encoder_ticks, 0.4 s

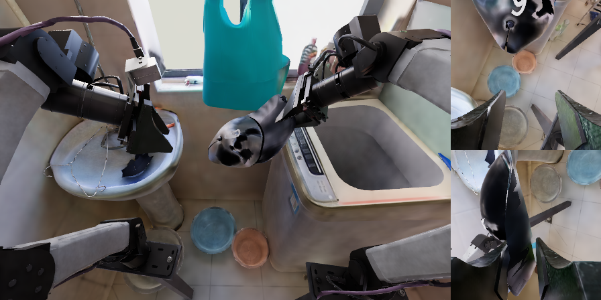R joints 15 84 84 -55 -32 30, 293 -83 731, 34 64 -69, 6 -75 -66, 28. L joints 11 59 77 -88 55 62, 172 180 763, 35 -76 -55, -89 -45 6, 60. Camera -107 5 1034, 68 11 -73, 13 -99 -3
2220,2999,3001,1425,1683,2385,28,2177,2724,2927,1046,2670,2757,60

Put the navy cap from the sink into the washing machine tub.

2129,2971,3033,1356,1745,2274,0,2194,2721,2925,1041,2663,2777,60
